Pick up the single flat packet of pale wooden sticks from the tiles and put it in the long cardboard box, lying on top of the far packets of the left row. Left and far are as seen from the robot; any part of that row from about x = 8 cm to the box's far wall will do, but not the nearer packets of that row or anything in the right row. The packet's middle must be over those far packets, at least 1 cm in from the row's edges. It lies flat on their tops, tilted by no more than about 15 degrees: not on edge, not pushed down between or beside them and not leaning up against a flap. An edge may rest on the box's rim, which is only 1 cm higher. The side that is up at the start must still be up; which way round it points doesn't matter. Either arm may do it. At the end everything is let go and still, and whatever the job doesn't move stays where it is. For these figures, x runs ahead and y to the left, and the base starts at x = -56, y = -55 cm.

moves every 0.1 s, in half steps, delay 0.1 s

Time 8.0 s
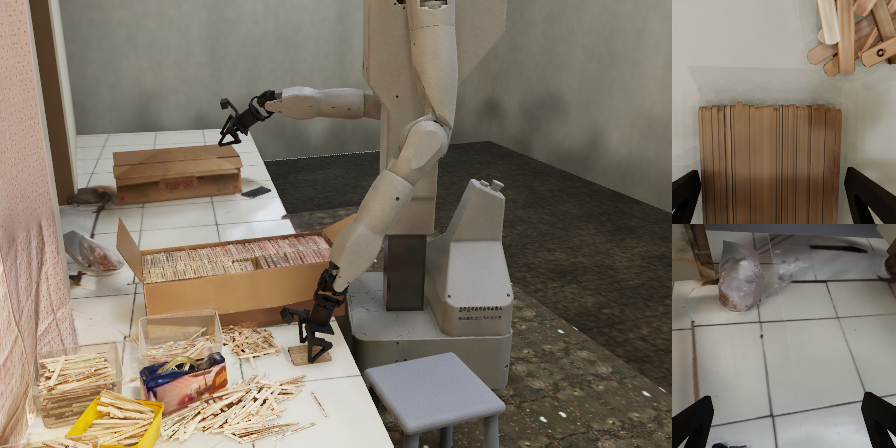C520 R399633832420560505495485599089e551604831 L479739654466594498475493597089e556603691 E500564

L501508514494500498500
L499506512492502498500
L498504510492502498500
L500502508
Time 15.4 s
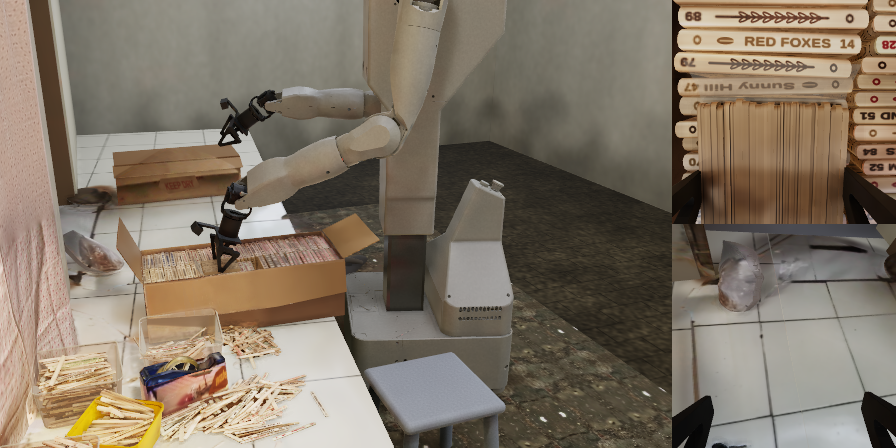C520 R399633832420560505495485599089e551604831 L414696702468594491471499596088e531601702 E500564

hold
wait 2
L500482502
L500464502
L502432502498500508500
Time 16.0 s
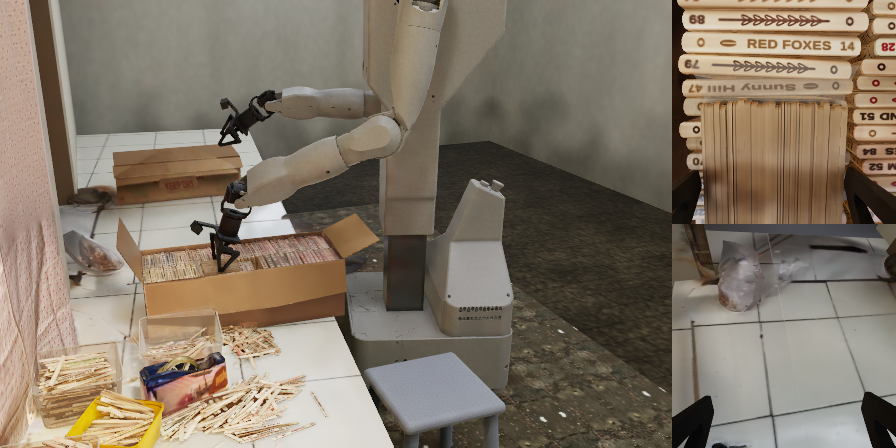C520 R399633832420560505495485599089e551604831 L414694702468594491471500596088e532601702 E500564

L508416504495500514500
L522428505495500514500
L528446503498500510500e555506471
L522474499e533500472
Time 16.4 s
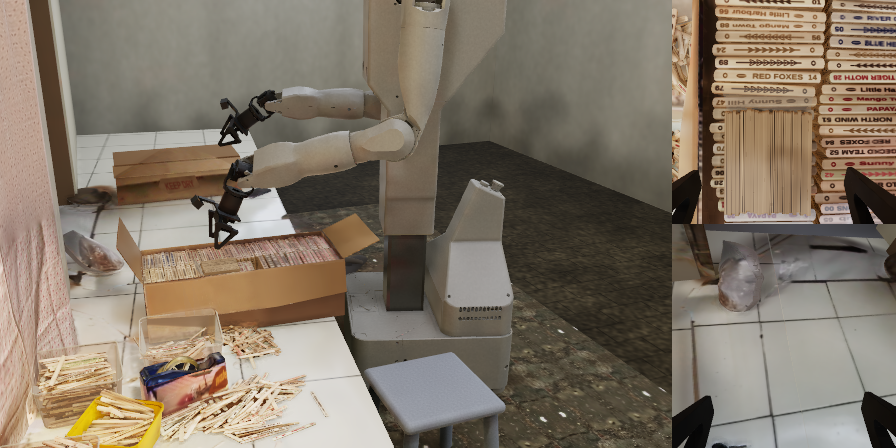C520 R399633832420560505495485599089e551604831 L414677704459591489470498595088e541603700 E500564

L509492488
L504502490
hold
hold
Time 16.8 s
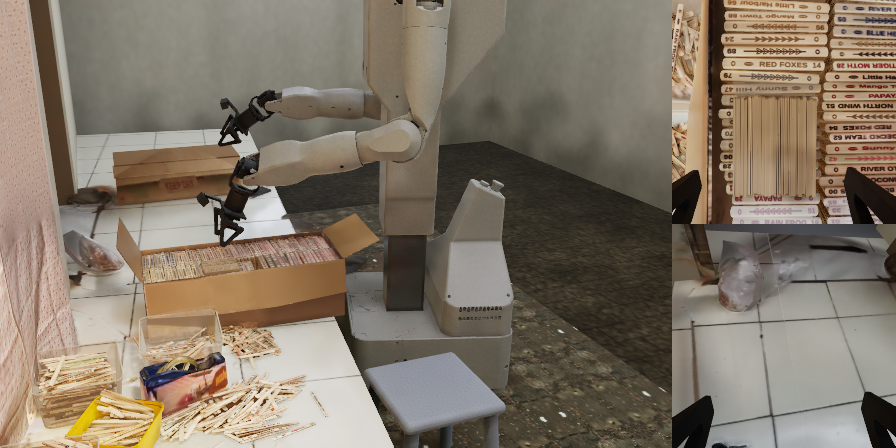C520 R399633832420560505495485599089e551604831 L417677703459591489471499596088e544603697 E500564

hold
hold
hold
hold
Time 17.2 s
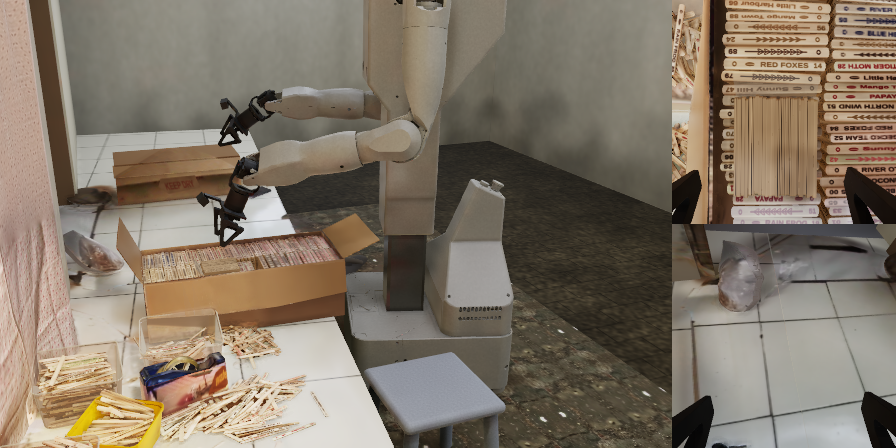C520 R399633832420560505495485599089e551604831 L417677703459590488471499596088e544603697 E500564

hold
hold
hold
hold
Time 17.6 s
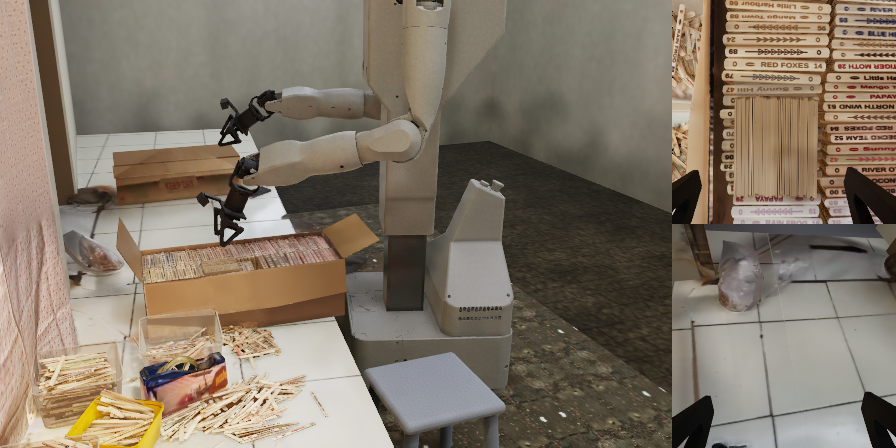C520 R399633832420560505495485599089e551604831 L417677703459590488471499596088e544603697 E500564

hold
hold
hold
hold
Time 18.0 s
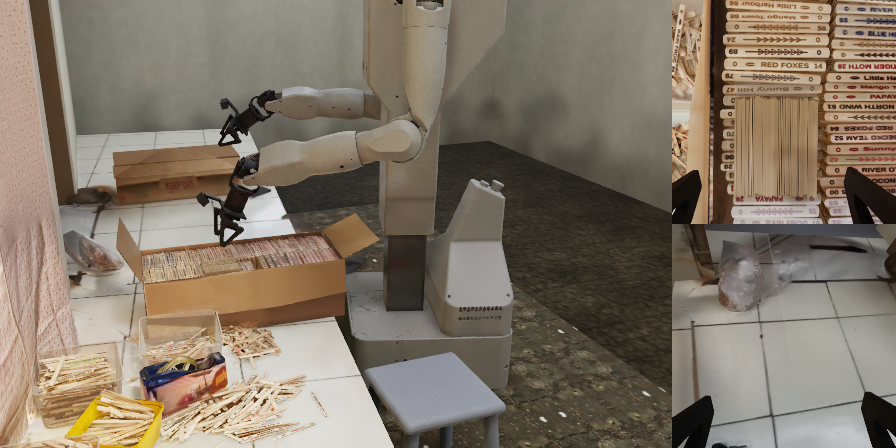C520 R399633832420560505495485599089e551604831 L417677703459590488471499596088e544603697 E500564

done
